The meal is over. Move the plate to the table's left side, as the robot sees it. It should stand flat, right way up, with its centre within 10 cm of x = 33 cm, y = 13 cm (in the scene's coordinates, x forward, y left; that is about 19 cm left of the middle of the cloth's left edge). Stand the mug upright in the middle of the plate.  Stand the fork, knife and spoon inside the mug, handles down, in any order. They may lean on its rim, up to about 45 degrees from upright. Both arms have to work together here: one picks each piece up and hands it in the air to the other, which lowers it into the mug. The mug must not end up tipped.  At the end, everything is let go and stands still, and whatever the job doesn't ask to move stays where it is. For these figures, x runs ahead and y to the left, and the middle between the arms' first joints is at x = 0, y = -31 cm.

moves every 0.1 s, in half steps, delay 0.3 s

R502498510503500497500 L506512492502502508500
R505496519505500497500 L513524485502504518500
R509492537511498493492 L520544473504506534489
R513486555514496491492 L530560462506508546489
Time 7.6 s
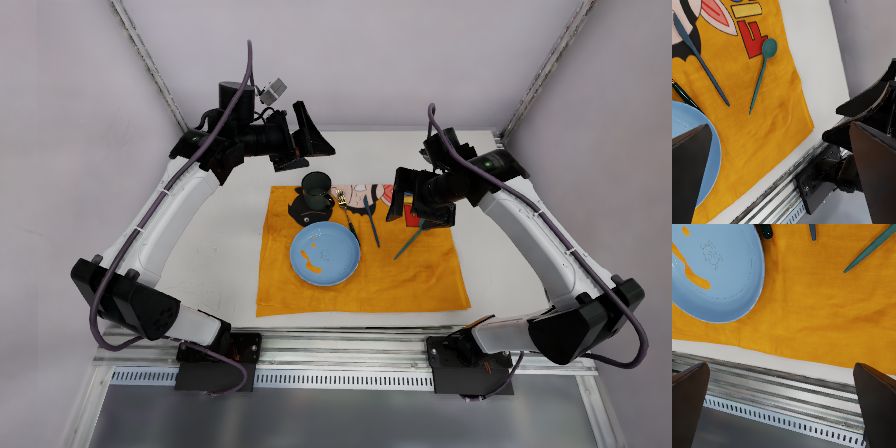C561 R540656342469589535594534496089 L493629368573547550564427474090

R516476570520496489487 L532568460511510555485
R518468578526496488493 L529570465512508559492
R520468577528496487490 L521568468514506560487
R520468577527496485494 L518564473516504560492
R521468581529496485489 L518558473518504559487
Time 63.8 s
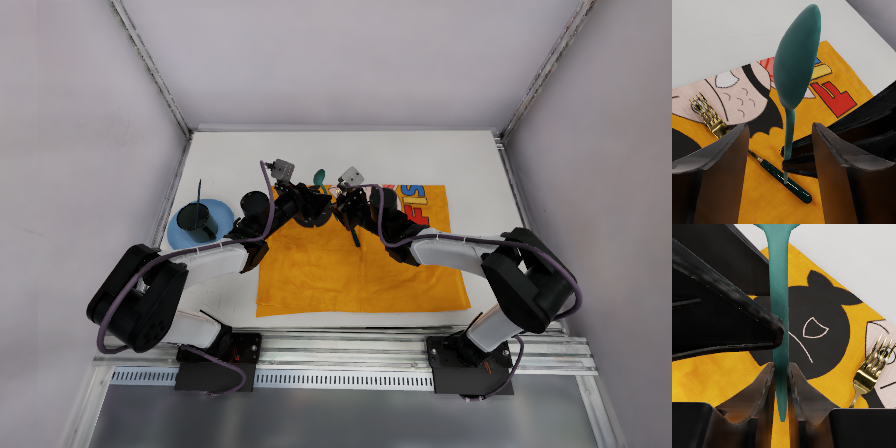C561 R497675363425523562565503576008 L494664368568506573568457441042

R502506500
R502506500 L500504500
R502506500 L500504498
R502504500 L500504498
hold
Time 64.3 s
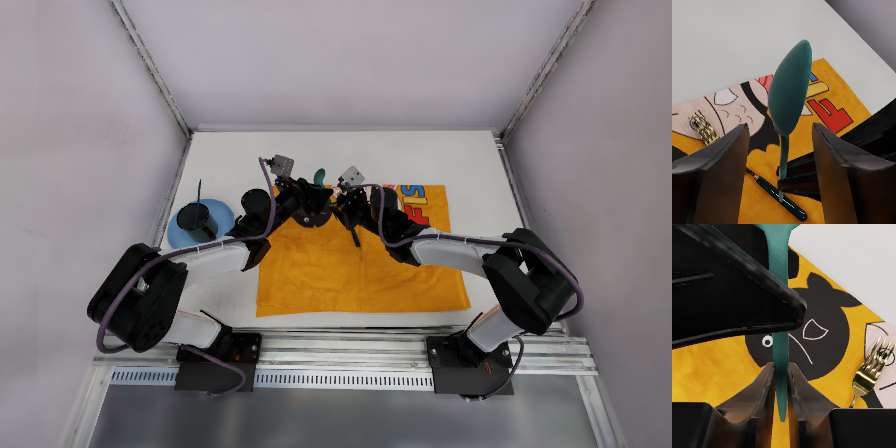C561 R497674363425523563565503576008 L495661369566503575568456441042

hold
hold
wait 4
L500502498500500500460
L500502498500500500460
L500502498500500500471
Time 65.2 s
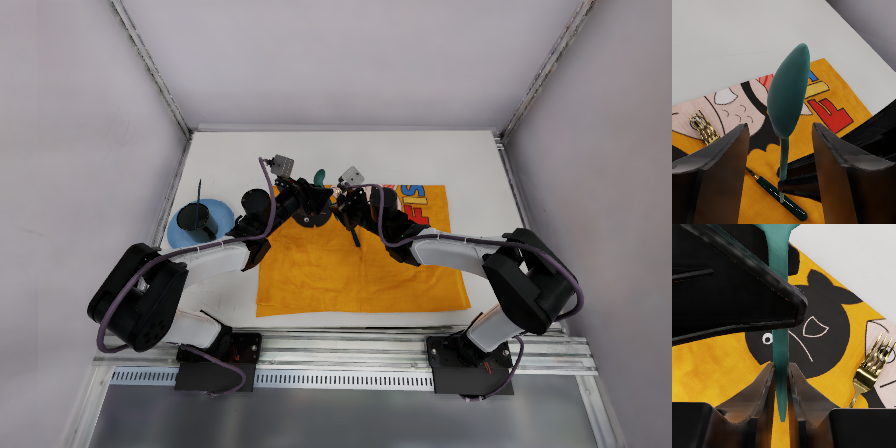C561 R497674363426524562565503576008 L495661369566503575568456441042

L498504500500498500495
L498504500500498500495
L498504500500498500495
R500500500500500500528
R500500500500502500528
R500500500500502500524
L500506498
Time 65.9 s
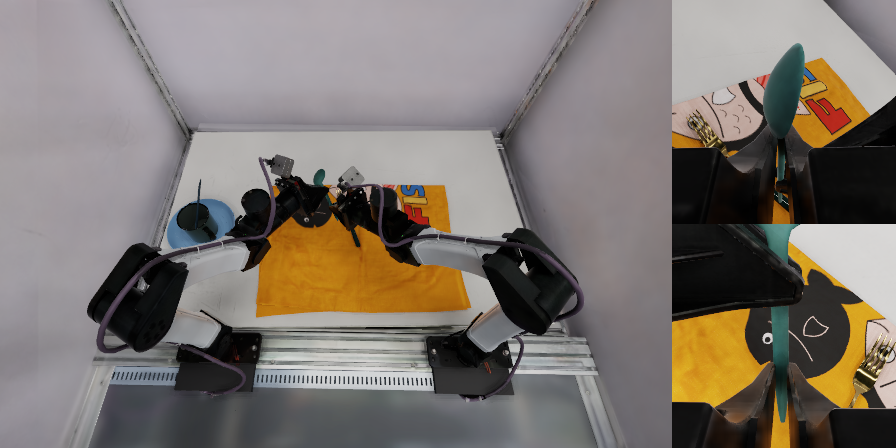C561 R497674363426524562565503576009 L495661369566502575568456441007

L500506498
L500506498
hold
R517496486 L475502498497498507495
R535492473 L450500495497494513495
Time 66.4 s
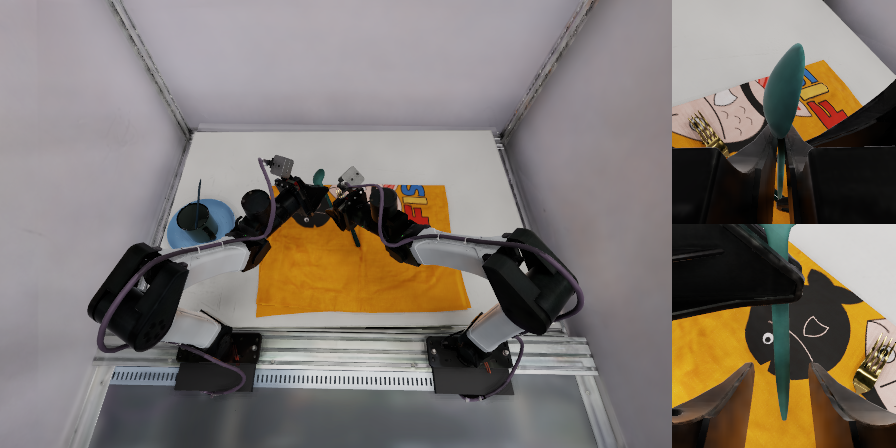C561 R497674363425524562565503576034 L495661369566502575568456442007

R543496474493504496500 L421500494494490518495
R546512479486508491500 L404490492495488522495
R540534489480510484500 L399490490495488524495
R533550492478510485500 L431506487492494520495
R530552503476514483500 L433520485488496521495
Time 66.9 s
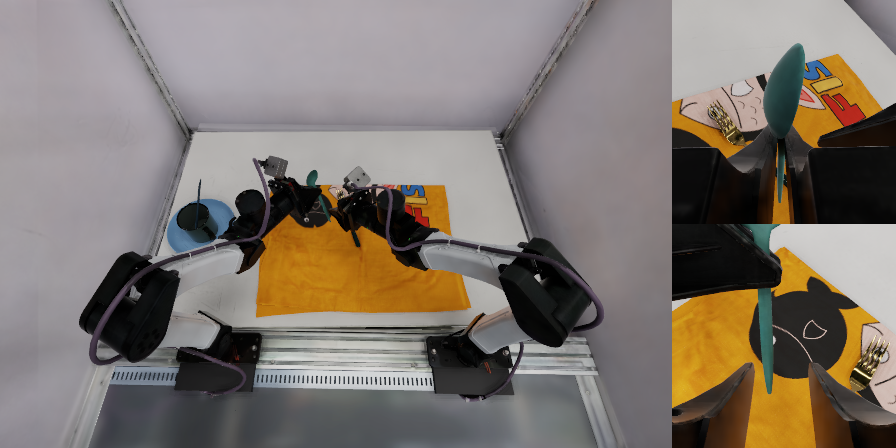C561 R500669360425520563565502576034 L488661369562506578573458446007

R528542514476516483500 L428524484485496524495
R528536522473518482500 L408520482485494526495
R521526522478516487500 L430508483490496521495
R522538524476518485507 L434502482492498520495
R522554524471518480507 L434502482490498521495
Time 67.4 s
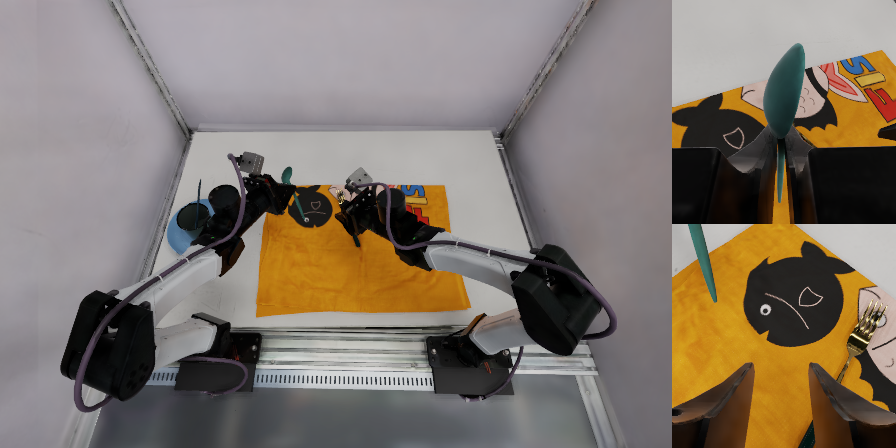C561 R503672359430532564569504573034 L473659369553513584582465454007

R523562528466520477505 L416496484491496523495
R522554524473518482500 L434484489496496517495
R525554521473520482500 L438476488498500517495
R527556518471520480500 L437476486496500517495
R525554527468522479500 L419476486496496519495
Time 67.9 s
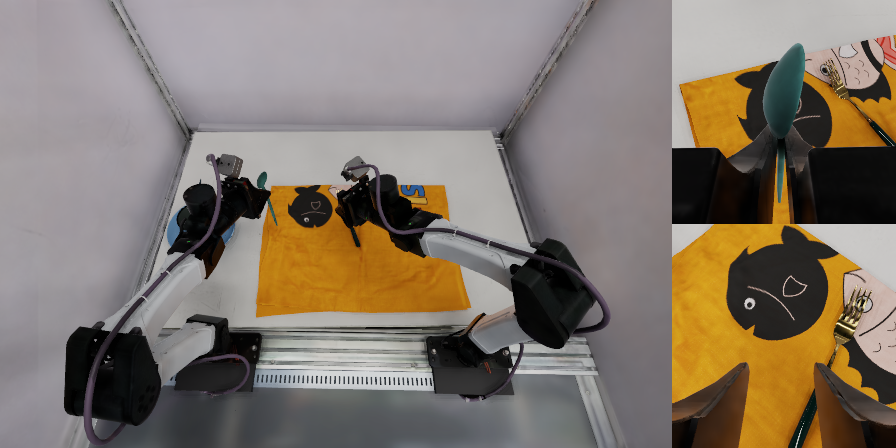C561 R504672363438542566575507566040 L457662368543524587589473463007

R522548524473518482500 L438472490498498517495
R527554520471518480505 L443474486498500517495
R529558518468520479505 L439476485496502517495
R527556520468520479500 L425476485496498519495
R526552516473518482500 L436474488500498516495
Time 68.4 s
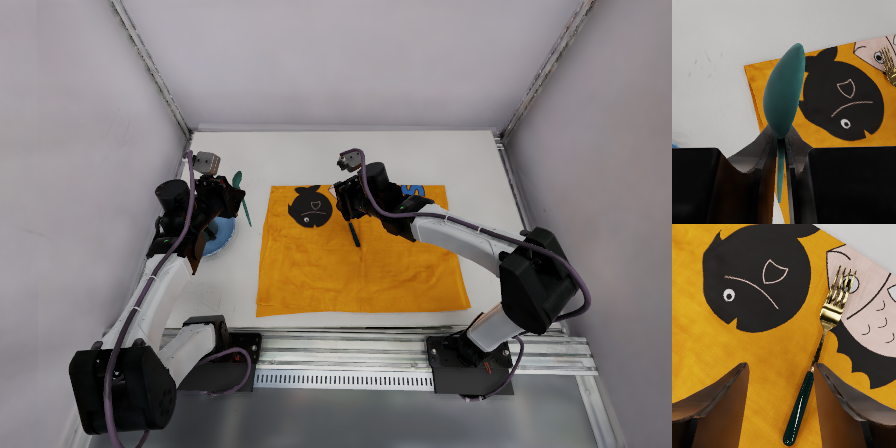C561 R505675367447554566581508559041 L443661367534531589594481471007

R529552510473518482500 L454478488499502515495
R528550508476516483500 L464480488499504513495
R525546513478516485500 L462478488498502511495
R525546511480514484500 L467474491500502508495
R525544509480512486500 L476478493499504506495
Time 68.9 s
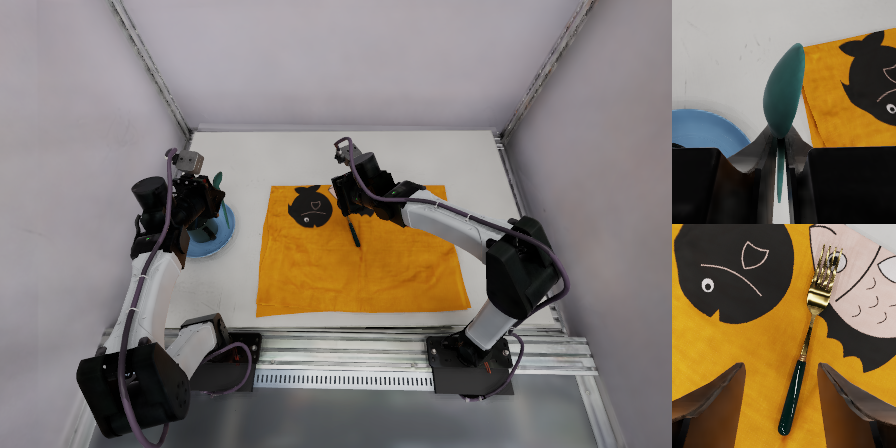C561 R507678370457565562585508551045 L430661366526537589597490476007

R524542507483510488500 L480480494499506504495
R522540505485510489500 L483480496499506504495
R522538505485510489500 L485478495499504504495
R520536508485510489500 L487478495
R518536508485510489500 L487478495501504504495
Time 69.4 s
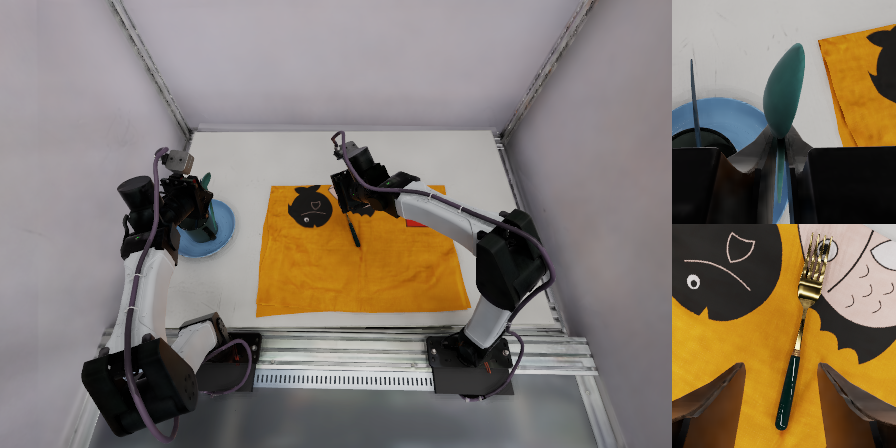C561 R508680372462571560588507547045 L423660365521539590598495479007

R520536508488508491500 L489480496
R519536504489508490500 L495478497
R519534502490506492500 L501478498
R517532502490506492500 L501476498502506500495
R517532504490506492500 L501476498
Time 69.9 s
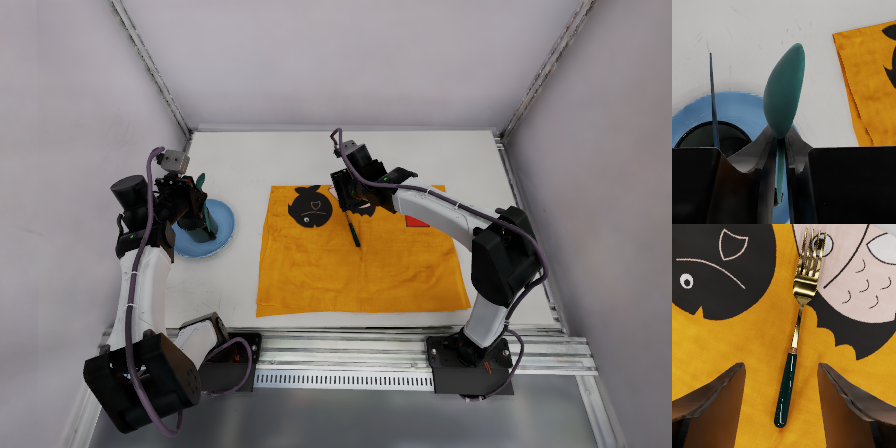C561 R508681373465573559589507545045 L420660365519541589598498480007

R515530503492506494500 L501476498
R511520502495504495500 L501478498
R504506499 L503490497
L505500497
L503502497
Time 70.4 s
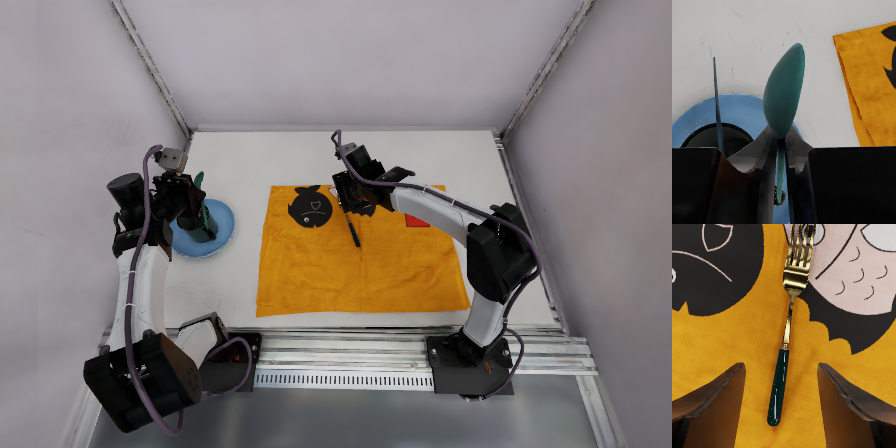C561 R510685373469576556590506542045 L420658365520540589598499479007

hold
hold
hold
hold
R499508494493502497500 L486496520
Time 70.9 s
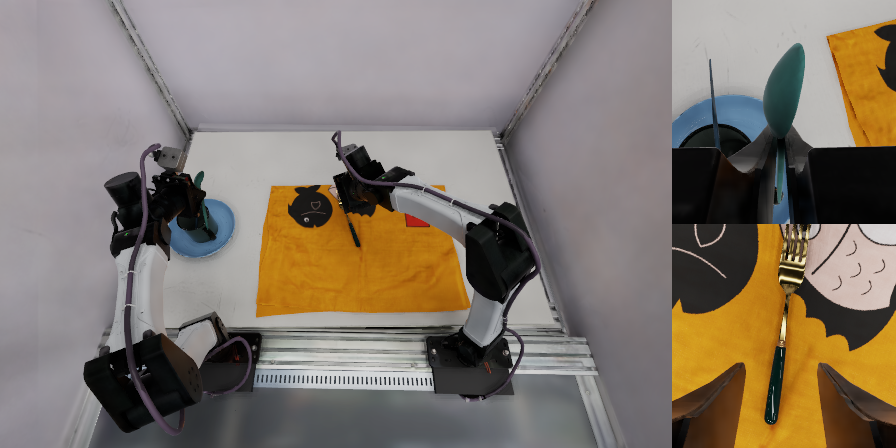C561 R510685373470577556591505542045 L420658364522540589597498477007

R502518489486504493500 L473496541
R504530483477506489500 L455494564
R508542473470508486500 L444492579
R513548466465508483500 L445488581507500503495
R517554457459510481500 L449506565509502502495
R518558453452510478500 L454526550509502502495
R517560451452510480500 L467554516507502503495
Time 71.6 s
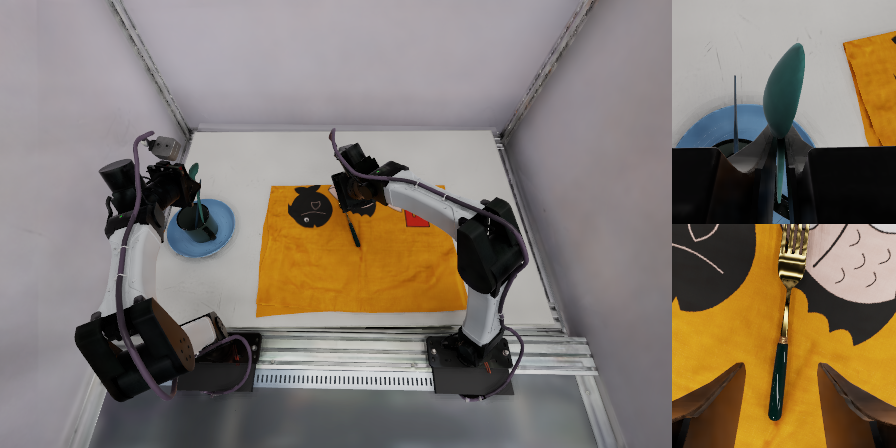C561 R510688373474582551592505538045 L414659373521543588598495479007

R516560447455508482500 L480570494507502503495
R518556445460508485500 L493578477507504503495
R514538454469506489500 L499566480
R508536463476504493500 L496550484507502503495
R503536470483502496500 L496540491507502504495
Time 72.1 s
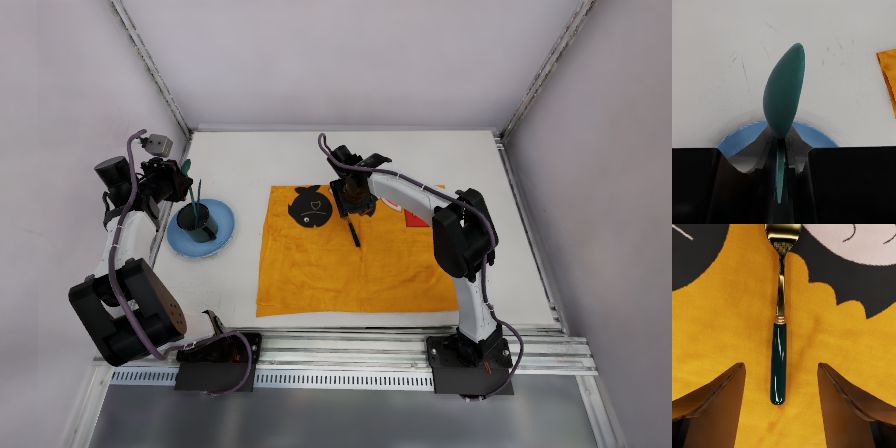C561 R511697370487594533595502531045 L407666378521542589598496479007

R502540475485500499500 L497546486
R501542477487500499500 L498548484
R501540479487500499500 L499544486
R501542479487500499500 L499538488
R503542477487498499500 L502536489
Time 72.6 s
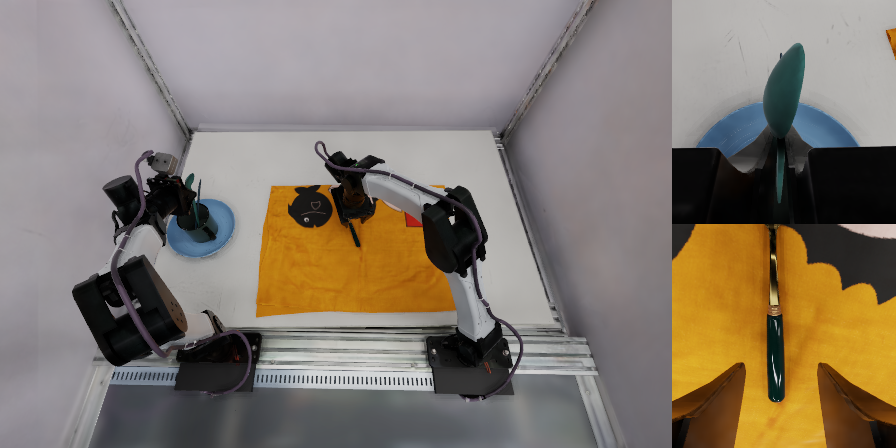C561 R513703367492597525596500528045 L406674375521540589598497479007

R503540477490498500500 L501536487
R503538477490498500500 L503538487
R505538476490498500500 L503538485
R503532477490498500500 L504532489
R505528476490498500500 L504526491
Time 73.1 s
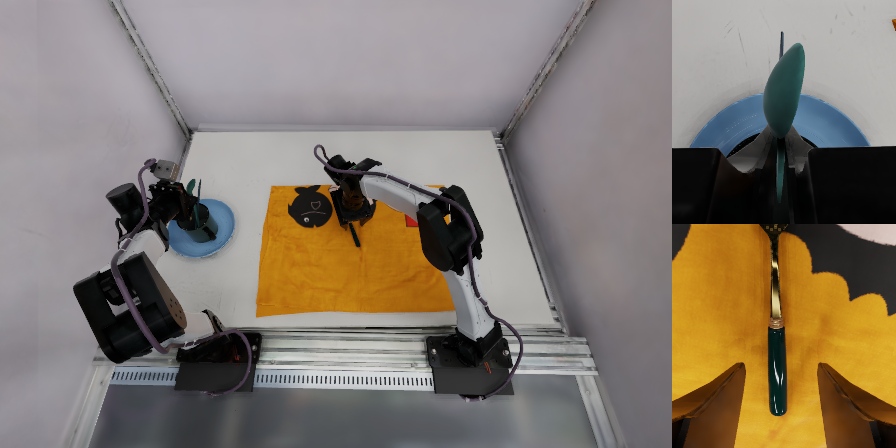C561 R512707367493597524596500528045 L405678374521539590598498478007

R505526476489498498500 L504522493
R507526476489498498500 L504522491
R507524476489498498500 L504522491
R507524476489498498500 L504522491
R505520478489500498500 L503512495
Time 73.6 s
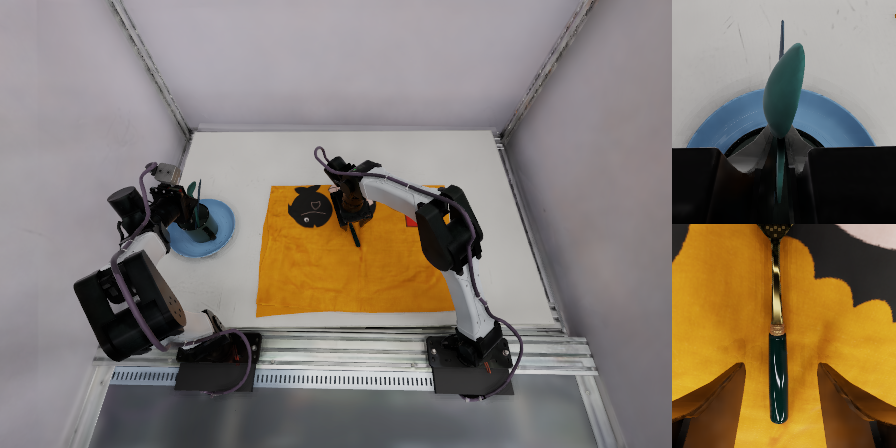C561 R512708367492597524596501528045 L405680373521539590598499478007

R503514485492500500500
R502506491
R503500493
R503500495
R503500495500500498460 L500502498498500499515
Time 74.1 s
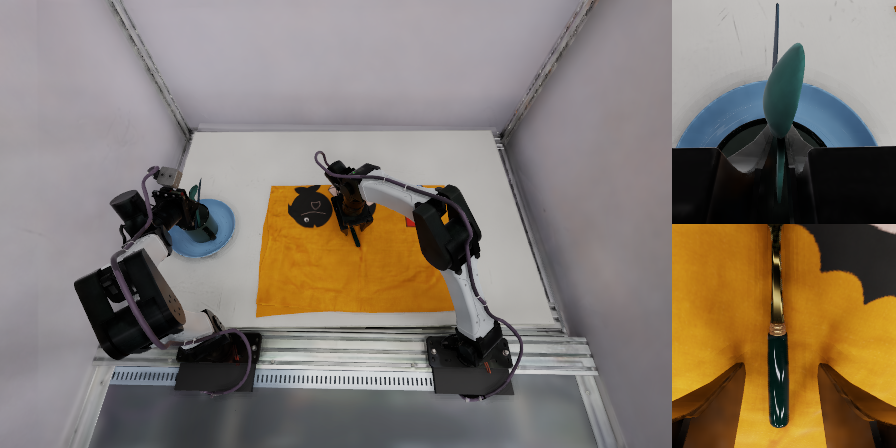C561 R513711365493598520596501528045 L405682372521539589598498478006

R503500495500500498460 L500502498500500498515
R503500497500500498468 L500502498500500498513
R503500497500500500490
R503500497500500500490
R501500498500500500490
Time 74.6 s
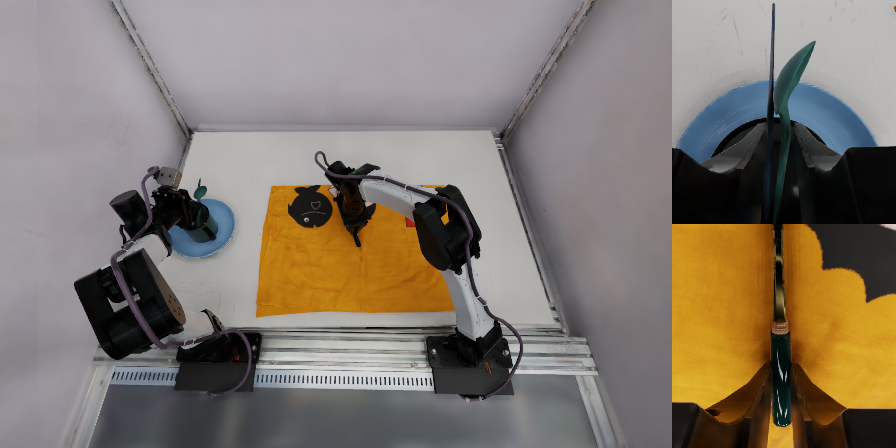C561 R513711364493598519596502528011 L405682372521539589598498478019

hold
R501474498 L496488484
R500448500 L492476467
R494424499507496504490 L497460443
R485400506519492512490 L510442428501504498500
